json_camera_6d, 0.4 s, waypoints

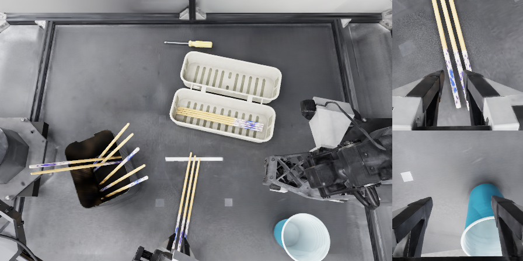R 190 100 522, -1 29 96, 99 17 -4, 55. L -38 237 581, 13 -42 90, 91 42 7, 17. Camera 691, 0 -28 -96
{"right": {"position": [0.190, 0.100, 0.522], "rotation": [0.170, -0.943, 0.287, 0.985, 0.167, -0.036], "gripper": 0.055}, "left": {"position": [-0.038, 0.237, 0.581], "rotation": [0.405, -0.807, -0.430, 0.905, 0.420, 0.065], "gripper": 0.017}}

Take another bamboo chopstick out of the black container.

{"right": {"position": [0.190, 0.100, 0.522], "rotation": [0.171, -0.942, 0.288, 0.985, 0.168, -0.037], "gripper": 0.056}, "left": {"position": [-0.073, 0.183, 0.527], "rotation": [0.949, -0.198, -0.244, 0.261, 0.929, 0.263], "gripper": 0.017}}
